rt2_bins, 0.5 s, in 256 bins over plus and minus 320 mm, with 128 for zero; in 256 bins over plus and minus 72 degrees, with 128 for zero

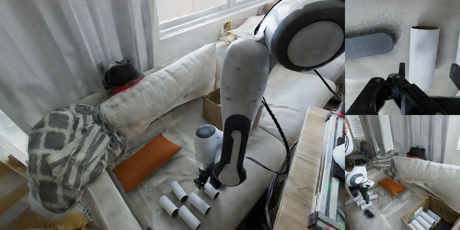R 387 204 282, -14 3 -99, 20 98 0, 65. Camera 275 543 1071, 47 -54 -70, -79 -61 -6

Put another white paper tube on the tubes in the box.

0 127 129 115 128 128 128 65
